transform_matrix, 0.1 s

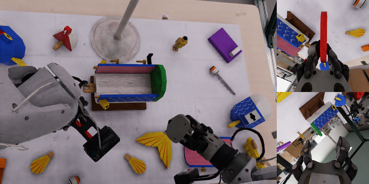R 272 -100 165, 73 57 -38, -22 72 66, 90. L 293 135 100, 5 -26 -96, -62 74 -24, 13. Camera 147 199 852, 26 -28 -92, -8 -96 27
right matrix: -0.652 -0.217 0.726 0.272 0.397 0.718 0.572 -0.100 -0.645 0.662 -0.382 0.165; gripper: 0.090
left matrix: -0.779 -0.625 0.050 0.293 -0.613 0.744 -0.265 0.135 0.128 -0.237 -0.963 0.100; gripper: 0.013

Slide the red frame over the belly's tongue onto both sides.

right matrix: -0.652 -0.218 0.726 0.272 0.397 0.718 0.572 -0.100 -0.646 0.661 -0.382 0.165
left matrix: -0.833 -0.533 0.149 0.311 -0.553 0.809 -0.196 0.138 -0.016 -0.246 -0.969 0.106; gripper: 0.000
